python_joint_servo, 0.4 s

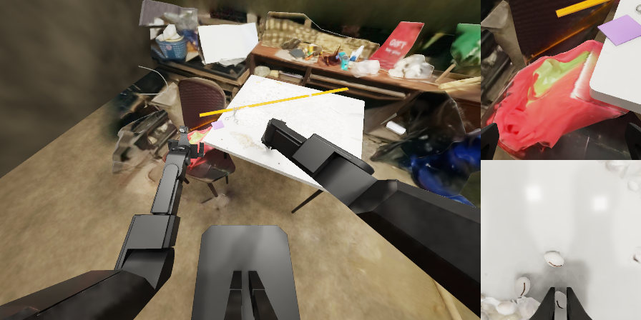R joints -42 6 53 -52 -55 -61 62, 631 -133 18, 11 -7 -99, -47 -88 1, 9. L joints 6 -9 -1 86 -1 0 -35, 607 265 83, 84 8 -54, -1 -99 -16, 99. Torso joints 40. Base. Camera 219 26 594, 50 0 -86, 0 -100 0
right.servo_j([-0.738, 0.113, 0.921, -0.910, -0.956, -1.061, 1.079])
right.gripper.move(0.009)
left.servo_j([0.098, -0.151, -0.019, 1.507, -0.011, -0.003, -0.608])
left.gripper.move(0.099)
torso.move(0.040)
base.move(0.000, 0.000, 0.000)

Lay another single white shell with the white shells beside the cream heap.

right.servo_j([-0.737, 0.111, 0.917, -0.900, -0.957, -1.054, 1.070])
right.gripper.move(0.000)
